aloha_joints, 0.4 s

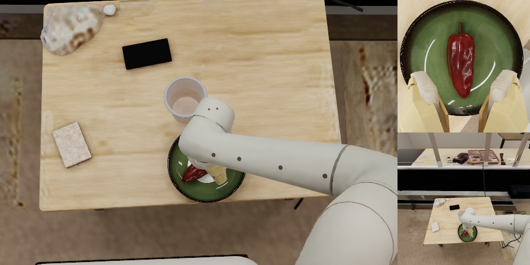R joints -24 42 70 105 -44 65 -55, 420 -64 81, -1 0 -100, -87 -49 1, 101. Camera 162 -34 1355, 25 -1 -97, -4 -100 0
[-0.414, 0.733, 1.218, 1.831, -0.763, 1.133, -0.966, 0.68]

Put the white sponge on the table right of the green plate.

[-0.285, 0.776, 1.222, 1.754, -0.809, 1.182, -1.127, 0.68]
